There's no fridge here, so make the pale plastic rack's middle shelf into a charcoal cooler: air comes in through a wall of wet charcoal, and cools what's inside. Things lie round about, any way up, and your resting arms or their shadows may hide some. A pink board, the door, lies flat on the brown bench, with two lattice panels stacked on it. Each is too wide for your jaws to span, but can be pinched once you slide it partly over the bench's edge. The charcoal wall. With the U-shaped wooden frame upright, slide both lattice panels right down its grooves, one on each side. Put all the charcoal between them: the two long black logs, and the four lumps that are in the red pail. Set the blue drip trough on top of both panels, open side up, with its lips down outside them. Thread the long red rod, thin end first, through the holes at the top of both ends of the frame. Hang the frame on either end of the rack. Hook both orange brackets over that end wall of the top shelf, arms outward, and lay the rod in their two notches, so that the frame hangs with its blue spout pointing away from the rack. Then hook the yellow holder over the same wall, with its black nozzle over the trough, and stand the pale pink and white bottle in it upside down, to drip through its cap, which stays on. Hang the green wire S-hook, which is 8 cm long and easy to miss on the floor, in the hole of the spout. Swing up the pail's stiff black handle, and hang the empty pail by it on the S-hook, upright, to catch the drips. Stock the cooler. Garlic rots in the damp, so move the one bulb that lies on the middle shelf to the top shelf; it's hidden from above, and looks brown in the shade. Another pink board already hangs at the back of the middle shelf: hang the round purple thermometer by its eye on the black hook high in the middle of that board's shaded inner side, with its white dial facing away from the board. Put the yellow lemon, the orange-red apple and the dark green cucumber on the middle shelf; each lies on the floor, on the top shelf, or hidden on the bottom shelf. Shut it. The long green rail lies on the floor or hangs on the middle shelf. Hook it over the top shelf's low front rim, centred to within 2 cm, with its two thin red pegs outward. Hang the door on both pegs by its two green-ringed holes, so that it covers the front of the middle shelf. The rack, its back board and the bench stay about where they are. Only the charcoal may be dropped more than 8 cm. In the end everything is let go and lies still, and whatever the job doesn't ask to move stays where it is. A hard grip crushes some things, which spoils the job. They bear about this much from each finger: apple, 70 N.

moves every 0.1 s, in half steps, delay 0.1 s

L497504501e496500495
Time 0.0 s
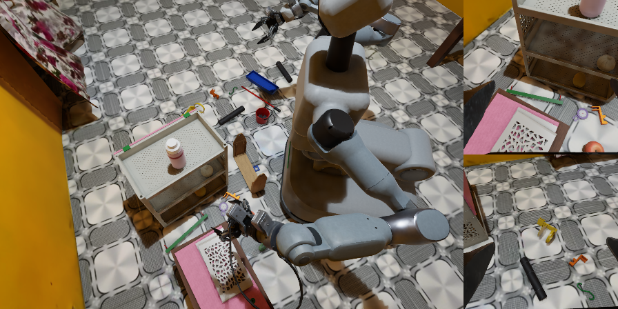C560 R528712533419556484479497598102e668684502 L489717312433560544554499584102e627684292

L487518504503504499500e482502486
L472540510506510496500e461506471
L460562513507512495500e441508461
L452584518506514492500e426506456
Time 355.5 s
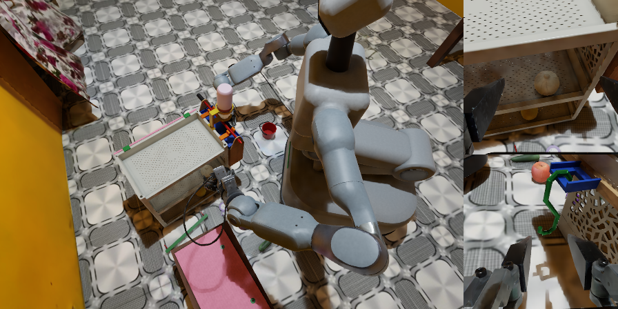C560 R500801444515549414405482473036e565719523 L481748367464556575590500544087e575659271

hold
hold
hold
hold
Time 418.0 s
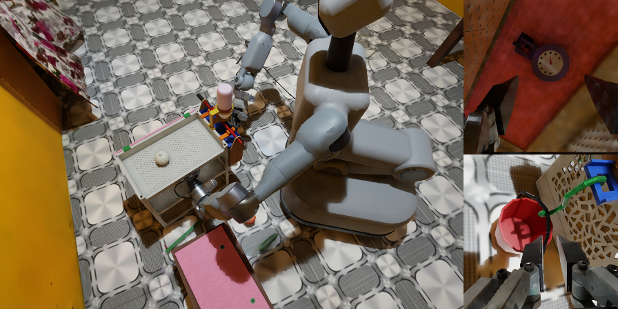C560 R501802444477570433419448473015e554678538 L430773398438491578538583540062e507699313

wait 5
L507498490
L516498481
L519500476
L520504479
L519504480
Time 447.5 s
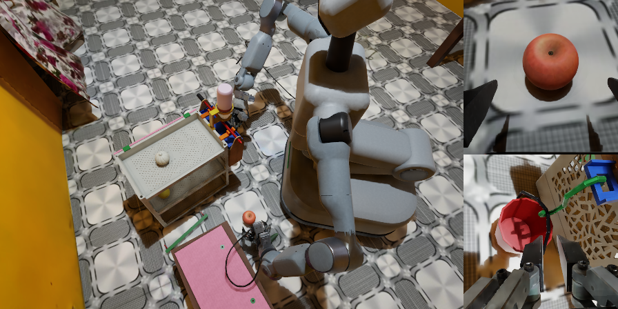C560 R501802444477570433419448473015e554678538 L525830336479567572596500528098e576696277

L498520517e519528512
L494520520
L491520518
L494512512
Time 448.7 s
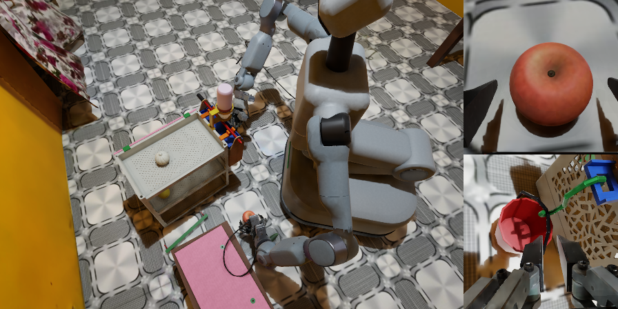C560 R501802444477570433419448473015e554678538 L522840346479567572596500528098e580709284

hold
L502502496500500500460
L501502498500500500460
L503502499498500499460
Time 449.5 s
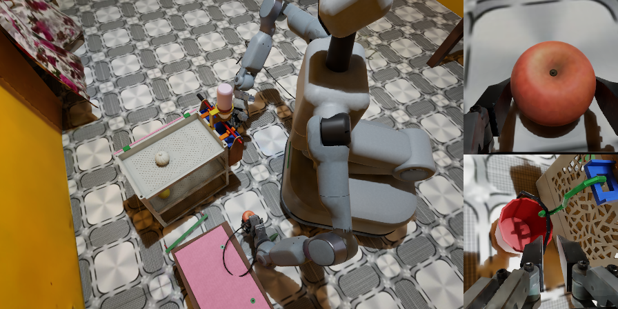C560 R501802444477570433419448473015e554678538 L522840346479567571596500528068e580709283

L502482501
L502464501
L500440500
L501426503
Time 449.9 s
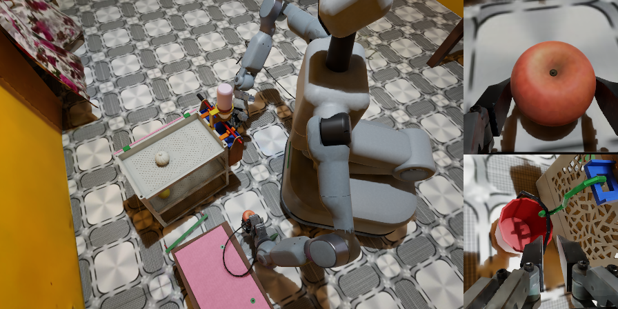C560 R501802444477570433419448473015e554678538 L522832345478567571596500529068e579703280

L504450506
L505482507
L504498505
hold
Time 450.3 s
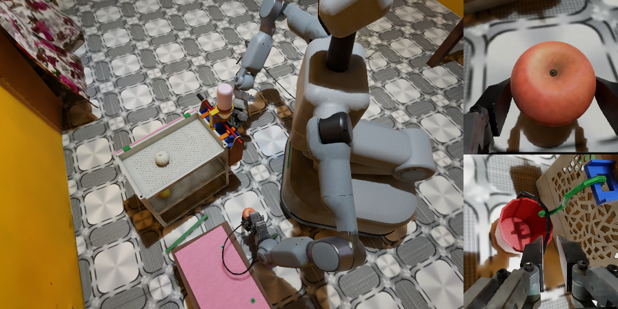C560 R501802444477570433419448473015e554678538 L522828346479567571596500529068e578696277

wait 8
L502474501
L500450500
L497426501
L501414503
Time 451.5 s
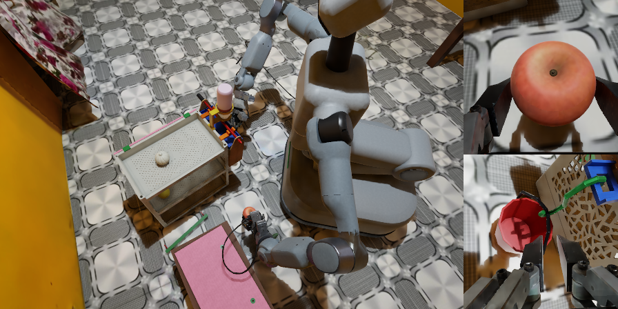C560 R501802444477570433419448473015e554678538 L522819345478567571596500529068e573686274

L506408505
L509406509
L511444510
L513486509
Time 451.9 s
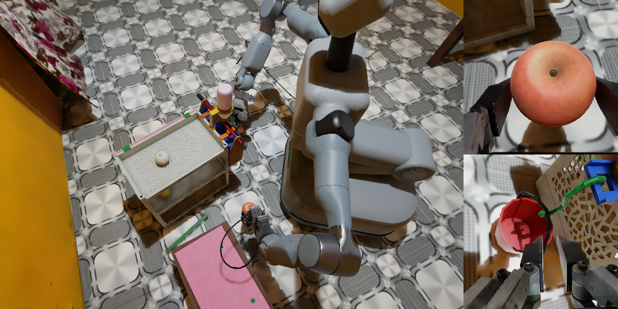C560 R501802444477570433419448473015e554678538 L521802346478567571596501529068e560668272

L508500502
hold
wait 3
L482500500501500503490e510508498
L436500503502494510490e536532496
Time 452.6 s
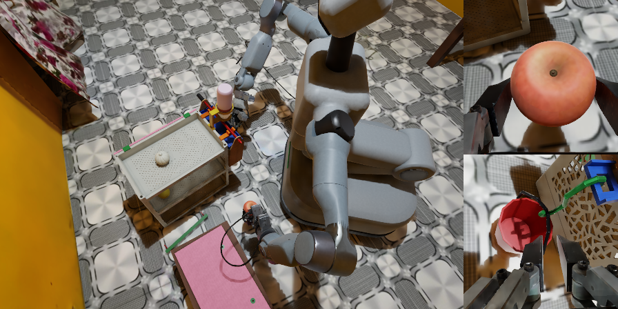C560 R501802444477570433419448473015e554678538 L522802346479566572596500528068e561669272

L370494503505486516490e567568496
L317476503511480522490e585604505
L286456496517472524490e585634523
L285436494523468521490e571652545
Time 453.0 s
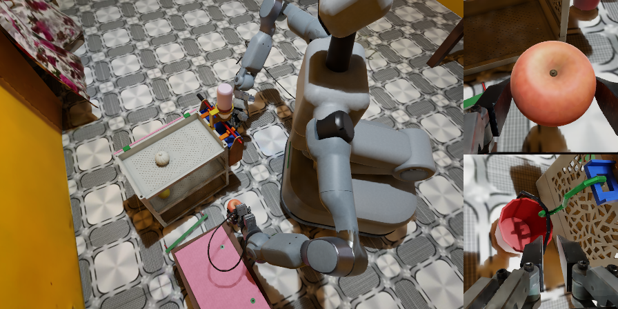C560 R501802444477570433419448473015e554678538 L493799348464558573591507540068e572686275

L307424496530470515490e548656565
L339420499535474511490e521642574
L381430500532480507490e504610567
L427452498521486506490e497568546
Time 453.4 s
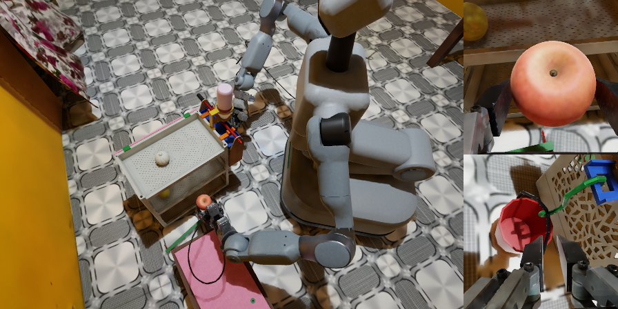C560 R501802444477570433419448473015e554678538 L463786350448538577583501555068e581711285

L465478493509492505490e498528521
L489494495
L495498497
L496498498
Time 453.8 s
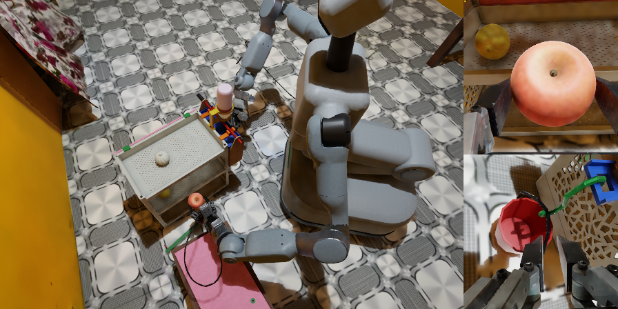C560 R501802444477570433419448473015e554678538 L458783349445534576581501558068e580717289

L496498498
L495498497
L495498497
L496498498
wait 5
L491500509
L484500519
L482500527
L484500528
L484498528
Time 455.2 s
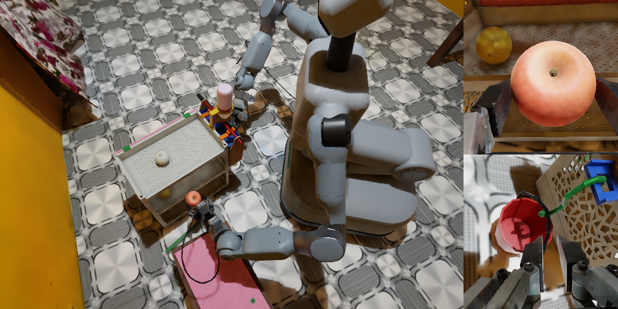C560 R501802444477570433419448473015e554678538 L455784353445535576581500559068e579719291

L489498521
L489498521
L485500524
L483498529
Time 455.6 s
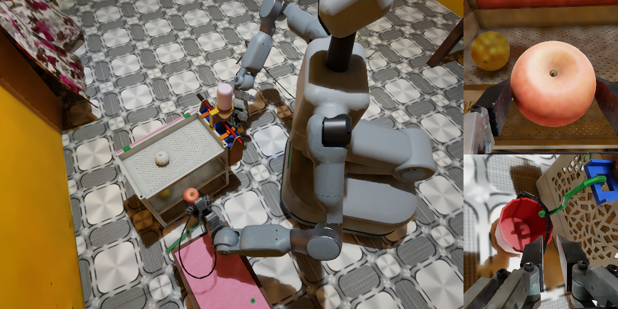C560 R501802444477570433419448473015e554678538 L452783357445534576581500559068e576721292

L484498528
L484498528
L483498529
L486498522
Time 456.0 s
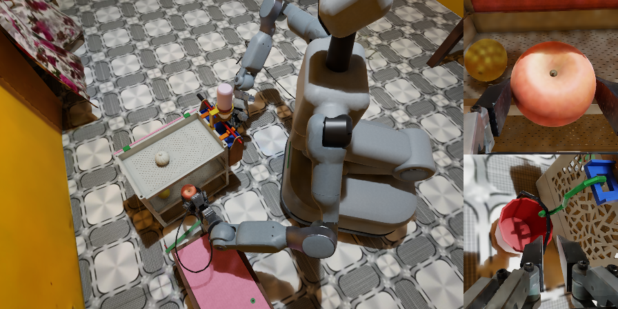C560 R501802444477570433419448473015e554678538 L449783362445534576581500559068e573724294

L487500520
L485502524
L484500528
L484500528
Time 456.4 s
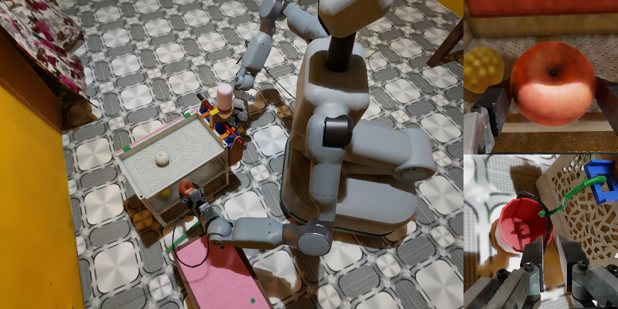C560 R501802444477570433419448473015e554678538 L446783366445534576581500558068e571725296

L483500525
L483502525
L486502518
L487500520
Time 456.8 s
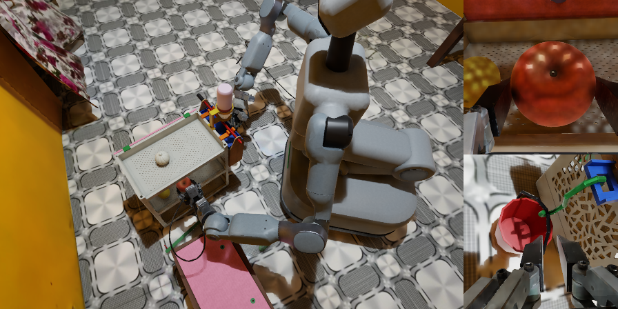C560 R501802444477570433419448473015e554678538 L443783371445534576581501558068e568727299

L485502521
L484500528
L483500525
L485500526
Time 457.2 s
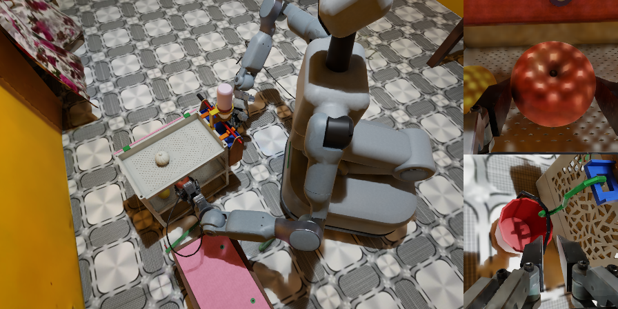C560 R501802444477570433419448473015e554678538 L440783375445534576581500558068e566729301

L485502521
L487502520
L489506517
L491508513
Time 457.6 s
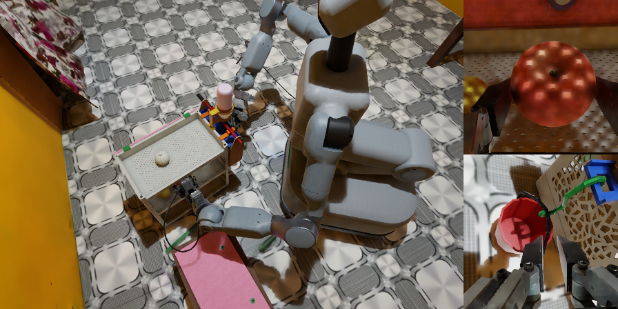C560 R501802444477570433419448473015e554678538 L437784379445534576581501558068e563731303

L492512512
L492510512
L494508512
L495506511
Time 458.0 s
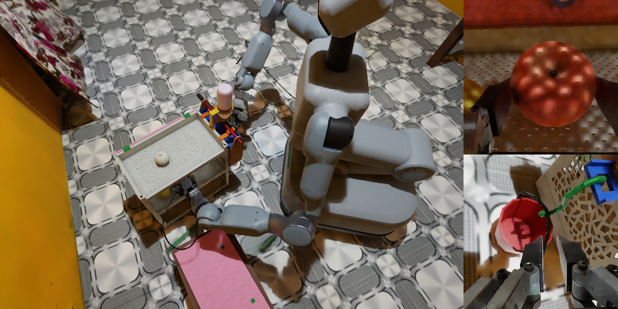C560 R501802444477570433419448473015e554678538 L436786381445534576581500558068e561732305

L495506509
L494506508
L494506508
L496504507
